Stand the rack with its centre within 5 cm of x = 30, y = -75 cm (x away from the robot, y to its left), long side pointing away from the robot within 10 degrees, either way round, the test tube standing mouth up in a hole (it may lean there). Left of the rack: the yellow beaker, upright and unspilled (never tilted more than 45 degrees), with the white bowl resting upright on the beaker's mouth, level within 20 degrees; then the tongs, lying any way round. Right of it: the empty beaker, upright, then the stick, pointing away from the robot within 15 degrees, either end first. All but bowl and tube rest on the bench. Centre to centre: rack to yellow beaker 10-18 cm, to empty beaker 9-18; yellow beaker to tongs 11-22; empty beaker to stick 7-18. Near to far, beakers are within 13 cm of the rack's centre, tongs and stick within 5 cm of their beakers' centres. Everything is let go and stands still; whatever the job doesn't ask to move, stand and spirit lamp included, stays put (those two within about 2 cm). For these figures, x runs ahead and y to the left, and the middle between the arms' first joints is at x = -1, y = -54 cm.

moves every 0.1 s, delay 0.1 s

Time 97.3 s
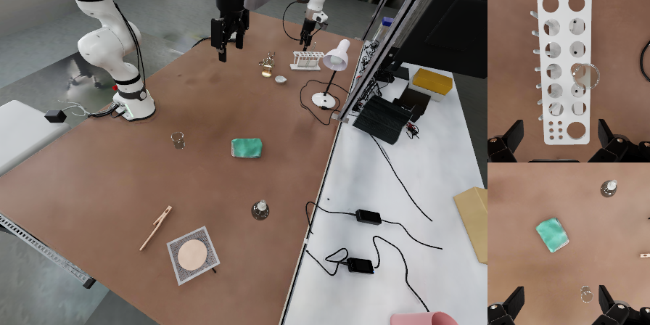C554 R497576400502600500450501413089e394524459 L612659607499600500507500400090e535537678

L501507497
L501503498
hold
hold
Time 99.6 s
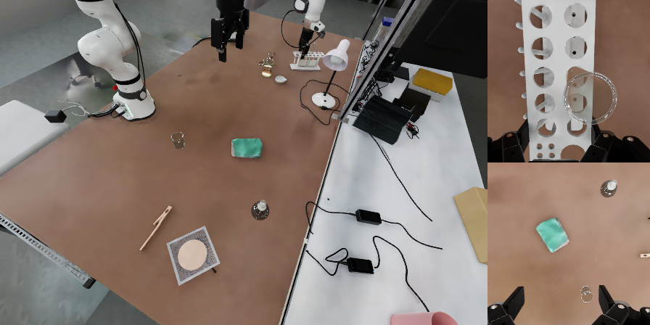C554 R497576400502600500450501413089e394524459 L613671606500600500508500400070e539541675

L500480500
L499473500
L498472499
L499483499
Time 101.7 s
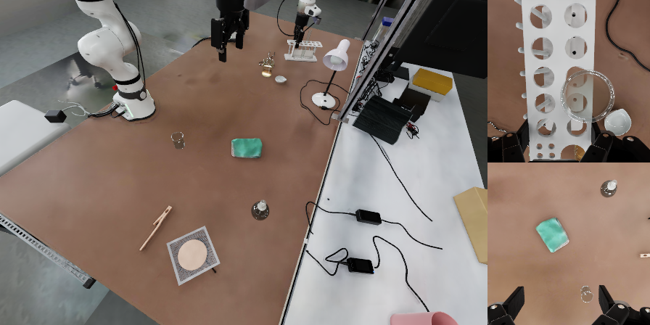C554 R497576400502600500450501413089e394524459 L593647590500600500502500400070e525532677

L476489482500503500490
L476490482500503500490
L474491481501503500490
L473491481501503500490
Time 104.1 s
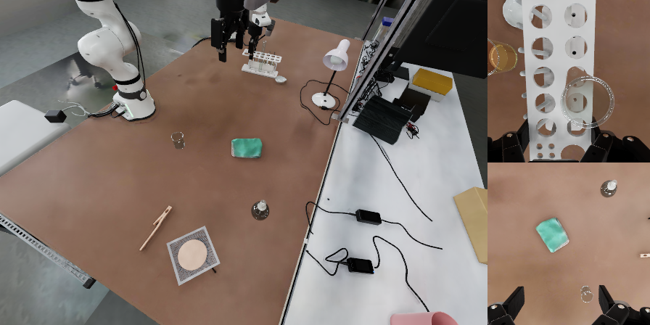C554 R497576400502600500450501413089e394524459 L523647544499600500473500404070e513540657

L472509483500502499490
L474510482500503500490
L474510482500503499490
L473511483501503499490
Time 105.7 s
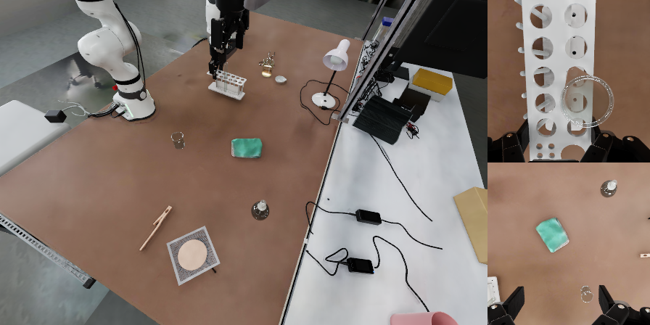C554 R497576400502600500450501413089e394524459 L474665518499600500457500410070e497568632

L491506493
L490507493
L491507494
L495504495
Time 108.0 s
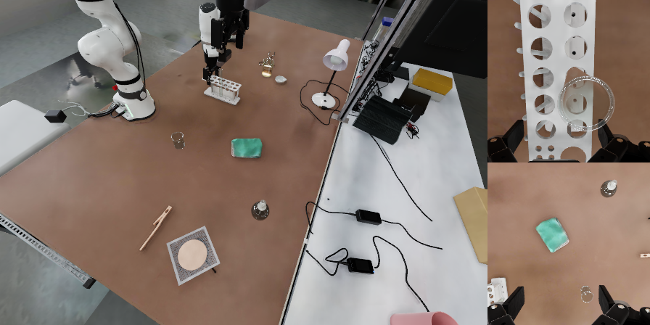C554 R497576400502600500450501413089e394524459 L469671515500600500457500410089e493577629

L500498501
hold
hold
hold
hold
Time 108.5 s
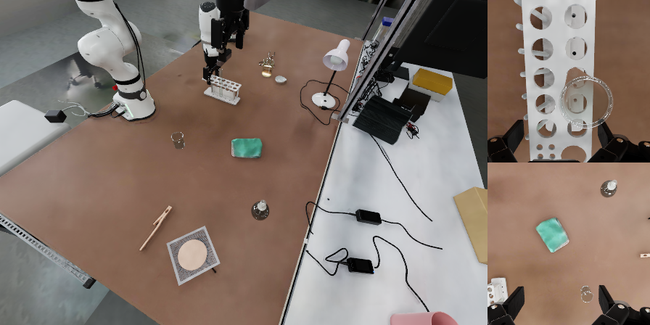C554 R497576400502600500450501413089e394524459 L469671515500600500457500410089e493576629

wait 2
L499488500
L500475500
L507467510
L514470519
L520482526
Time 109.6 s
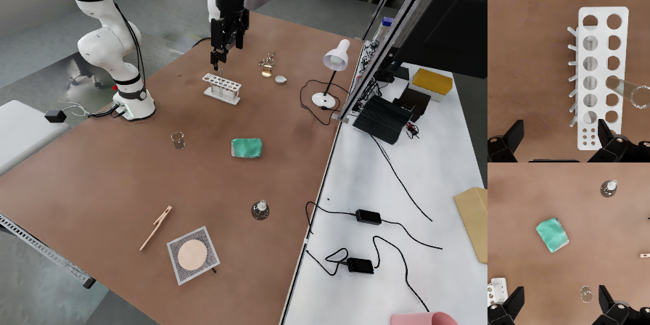C554 R497576400502600500450501413089e394524459 L480655527500600501457501410089e501555640

L525499522
L524501522500501501500
L525502521
L527503520499501501500
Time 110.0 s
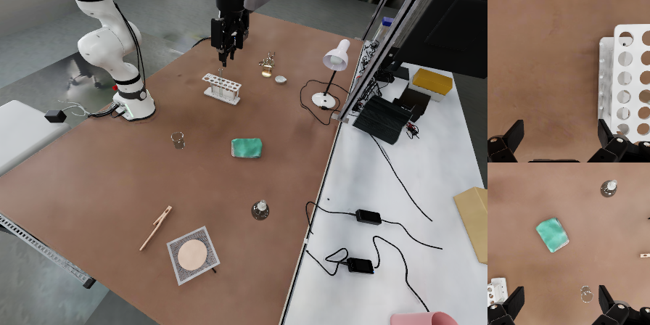C554 R497576400502600500450501413089e394524459 L492655536500600501456501410089e505546647

L526503520
L525503520500501500500
L526504519
L526504519499501500500
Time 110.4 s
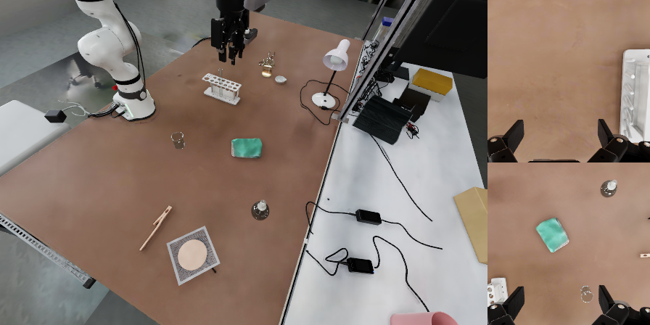C554 R497576400502600500450501413089e394524459 L505657546500600501455501411089e509540655

L526504520
L526502521499501500500
L526502519
L527502519
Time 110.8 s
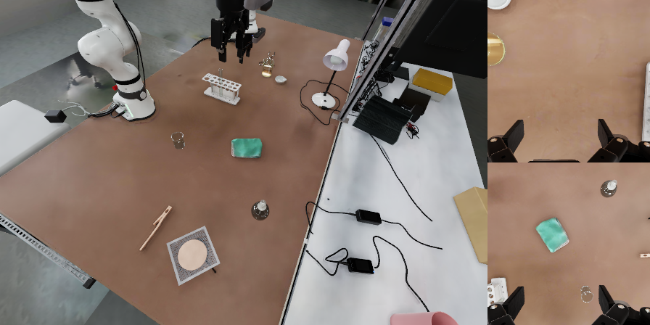C554 R497576400502600500450501413089e394524459 L515658553500600500454501411089e511537660

L527502519500501501500
L526502520
L526502519500502500500
L526503519
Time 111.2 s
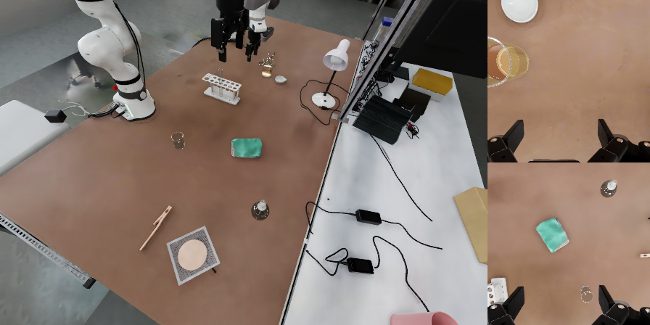C554 R497576400502600500450501413089e394524459 L528659563500600501453501412089e513534665

L526503519
L527503519
L526503518
L515501510
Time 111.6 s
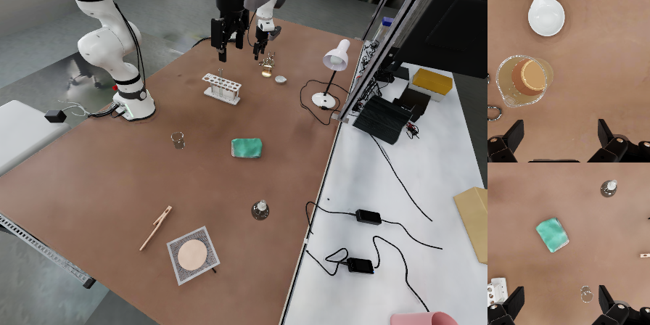C554 R497576400502600500450501413089e394524459 L538660570500600501453501412089e515532669

L512501508
L512501508
L517501511
L512501508
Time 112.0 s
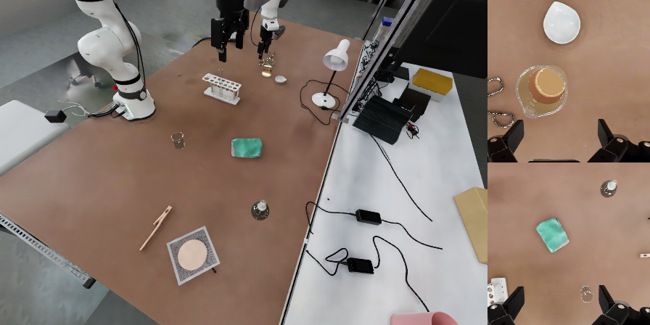C554 R497576400502600500450501413089e394524459 L546661575500600501453501412089e516531671

L507501504
L506500503
L508500504
L506501504
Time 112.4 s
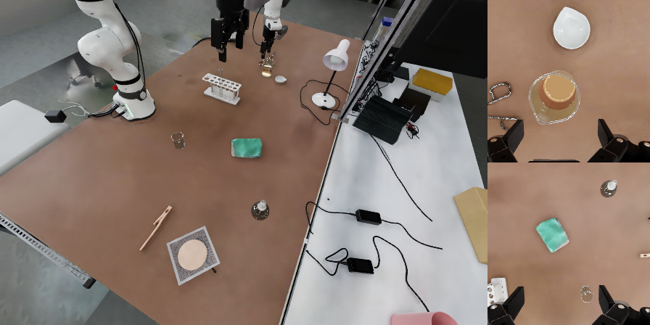C554 R497576400502600500450501413089e394524459 L548661577500600501453501412089e516531672

L505501503
L506501503499501500500
L506500503
L503500502
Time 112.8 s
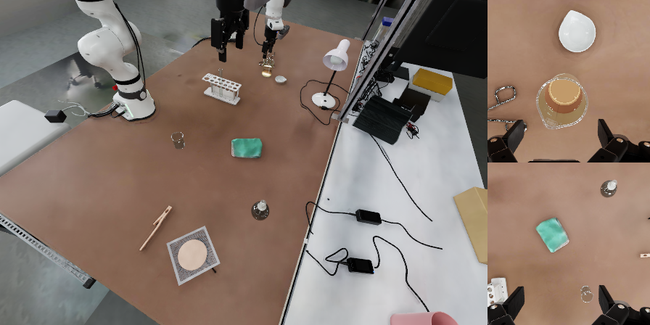C554 R497576400502600500450501413089e394524459 L551661579500600500452500412089e517531673

hold
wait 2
L506507494
L512514489
L511524490
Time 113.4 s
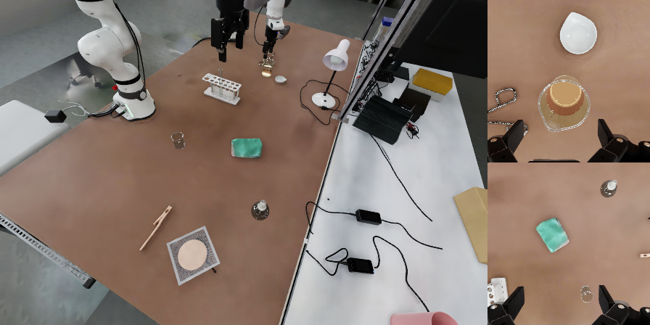C554 R497576400502600500450501413089e394524459 L552663578500600500452500412089e518531672

L506527495
L500520499
L501514499
L502507499500500499460
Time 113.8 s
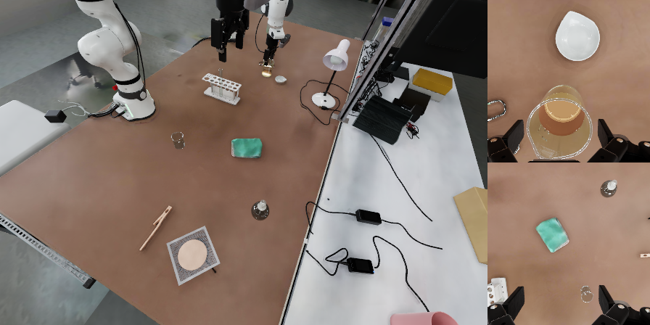C554 R497576400502600500450501413089e394524459 L554673576500600500452500412089e522536667

L501504499500500500460
L501500499500500500460
L501499500500500500460
L501497500500500500460
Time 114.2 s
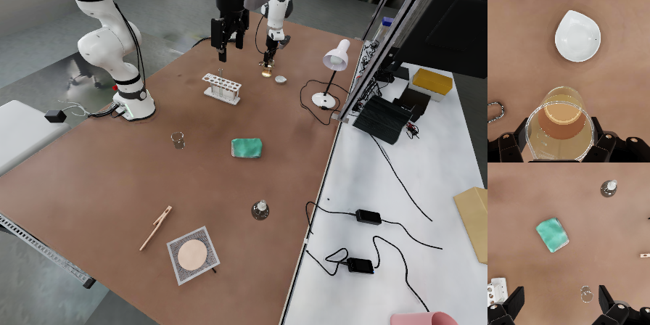C554 R497576400502600500450501413089e394524459 L554673576500600500452500412075e523536666

L501494500500500500460
L500486500500500500460
L500481500
L499475500
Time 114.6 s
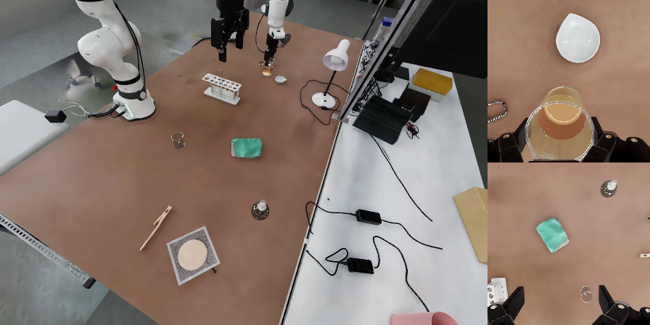C554 R497576400502600500450501413089e394524459 L555670576500600500452500412075e522535668

L500473500
L500483500
L500494500
L499503500
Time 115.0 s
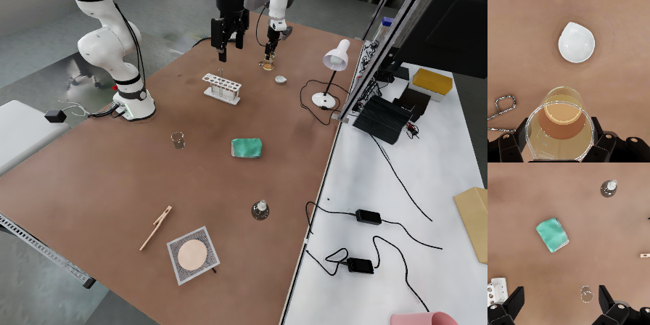C554 R497576400502600500450501413089e394524459 L555662576500600500452500412075e519532671

hold
L501498499
hold
hold
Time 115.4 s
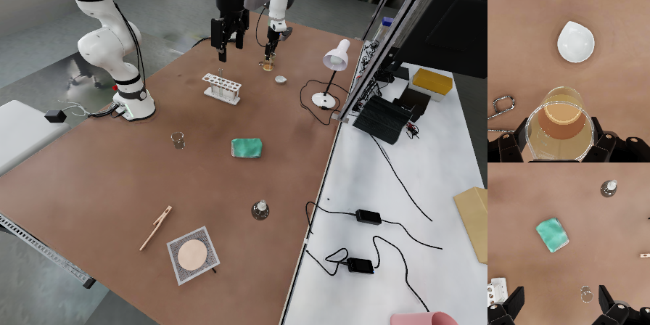C554 R497576400502600500450501413089e394524459 L555662576500600500452500412075e519532671

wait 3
L496489498
L492478496
L482477490
L475485486
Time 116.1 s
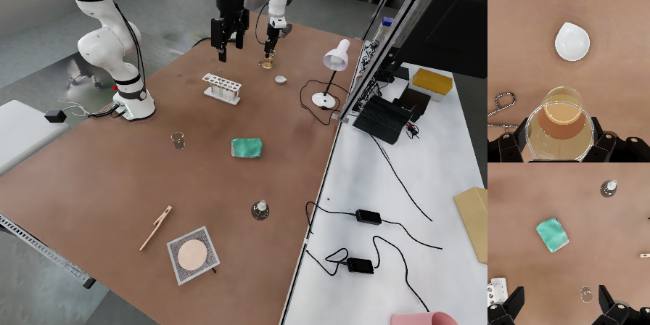C554 R497576400502600500450501413089e394524459 L552657575500600500452500412075e517531672

L471496482
L473498482
L474499483
L472501482
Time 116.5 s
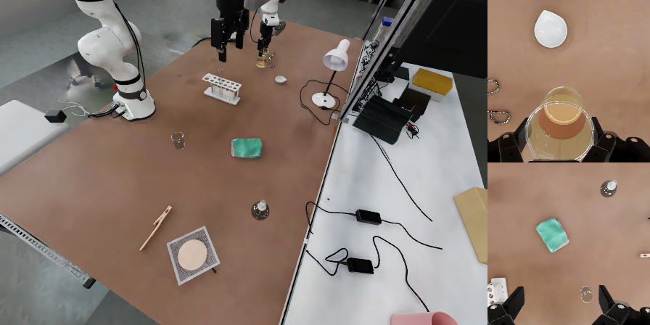C554 R497576400502600500450501413089e394524459 L539653567499600500452500412075e514531670

L472502481
L474503482
L474505482
L473506482
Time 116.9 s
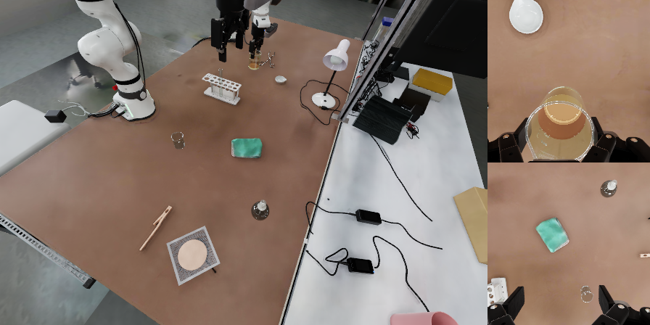C554 R497576400502600500450501413089e394524459 L528654561499600500452500412075e513533666

L473507482
L474507482
L474509482
L474510482
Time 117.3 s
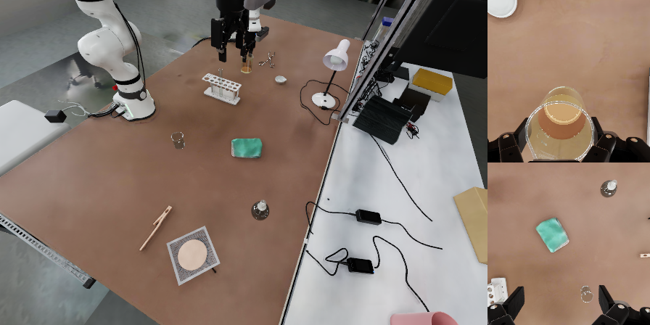C554 R497576400502600500450501413089e394524459 L516657553499600500452500412075e512536660

L475511483
L475512483
L477515484
L480516485
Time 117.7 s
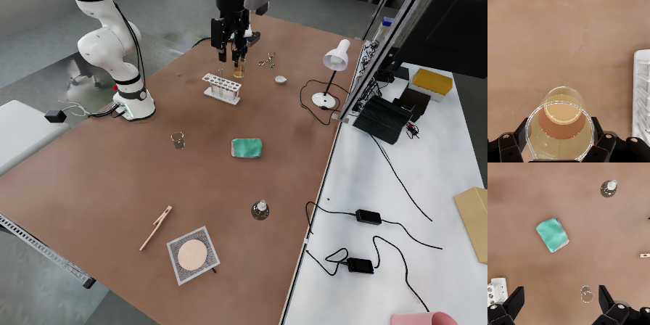C554 R497576400502600500450501413089e394524459 L505662547499600500452500412075e510541654

L488512490
L493510492
L495511495
L494513494
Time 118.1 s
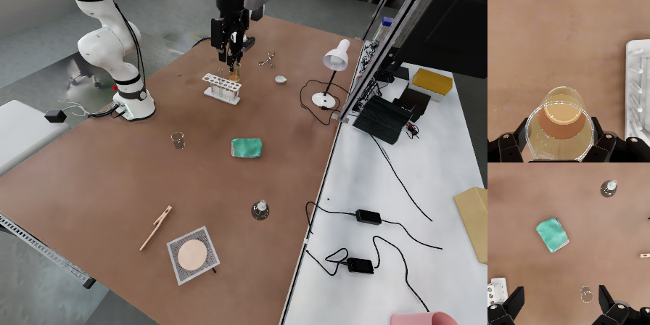C554 R497576400502600500450501413089e394524459 L499666543499600500452500412075e509545649

L495512495
L497507496
L499506498
L500508498
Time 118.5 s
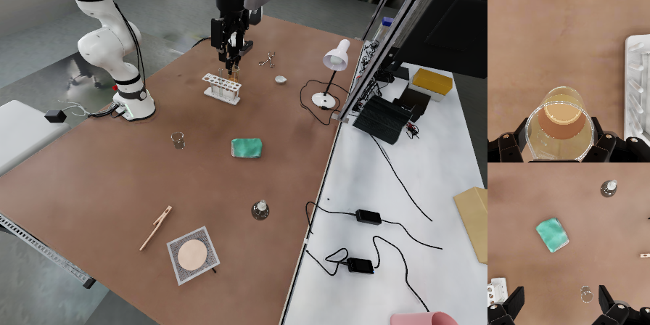C554 R497576400502600500450501413089e394524459 L497670542499600500452500412075e509548647

L501510498
L501509498
L500506499
L500503499
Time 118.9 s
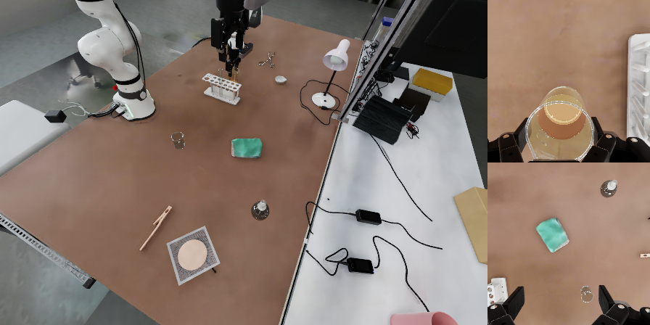C554 R497576400502600500450501413089e394524459 L497673542499600500452500412075e509549646

L500502499
L500502499
hold
hold
hold
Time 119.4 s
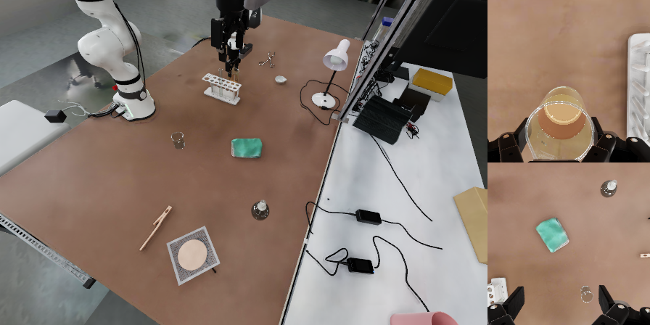C554 R497576400502600500450501413089e394524459 L497674542500600500452500412075e509549646

L501500500500500500515
L500500500500500500515
L500500500500500500515
L500500500500500500509
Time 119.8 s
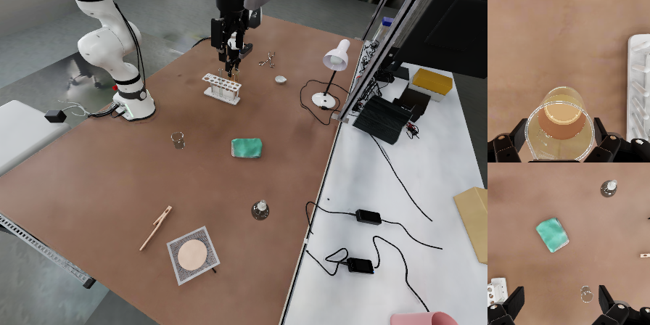C554 R497576400502600500450501413089e394524459 L497674542500600500452500412085e509549646

hold
hold
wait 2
R495509493500501500460 L500489500
R490517485500502500460 L500478500
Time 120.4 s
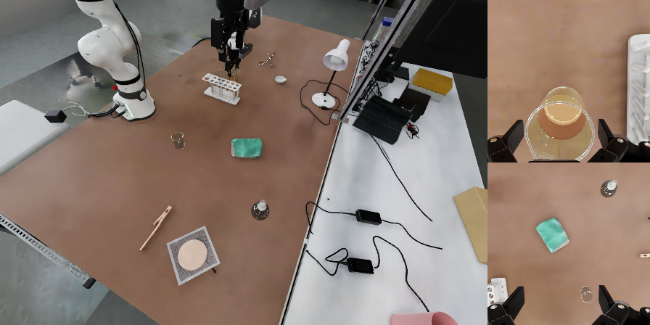C554 R497576399502600500450501413088e393524459 L497673541500600500452500412090e509549646

R486523480500504500460 L505467505501502500500
R487522482500505500460 L510466508501504500500
R491514489500504500466 L510478507501503501500
R491516487499506499477 L513485510501504501500
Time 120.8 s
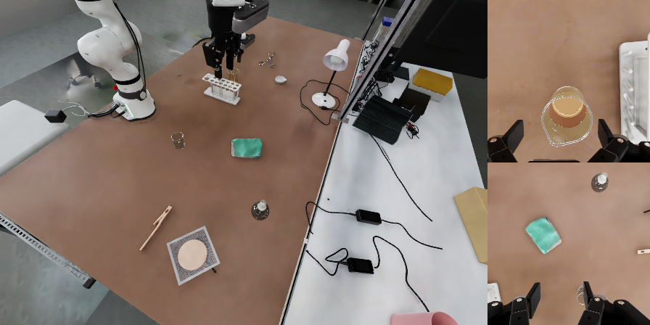C554 R492585392501600500445501416051e392524458 L500661542501600500449500414090e508543651

R487519483499509500487 L517487513501506501500
R484526479500511500500 L524483515500506501500
R486525479500511500500 L524483516500506501500
R487524480500511499500 L521488515500506501500
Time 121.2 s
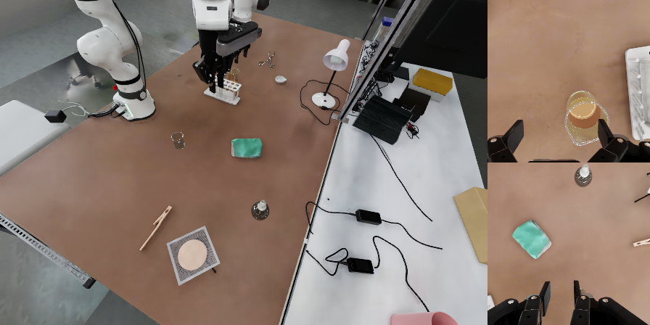C554 R486593385501600500434500425032e390523458 L509654547500600500443500418090e510539656

R486524481500511500500 L521488515500506500500
R486525480500511500500 L520487513500505500500
R487524480500512500500 L516488512501503501500
R487524479500512500500 L506495507
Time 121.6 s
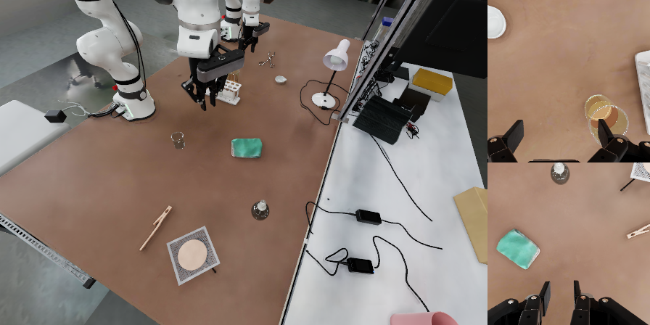C554 R480603376501600500422501438032e390524456 L518649552501600500437500423090e511535662

R486524479500511500500 L501499503
R487524480500511500500 L497501501
R487525481500511500500
R487524480500511499500
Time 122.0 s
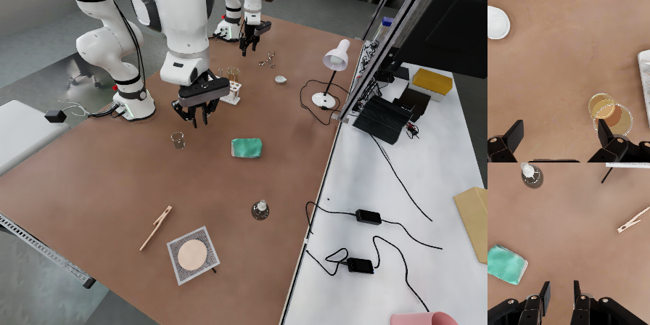C554 R474614367500600500412500452032e391524453 L519648553500600501436500423090e512535663

R487524480500511499500
R487524480500511500500
R488525480500512500500
R488525479500512500500
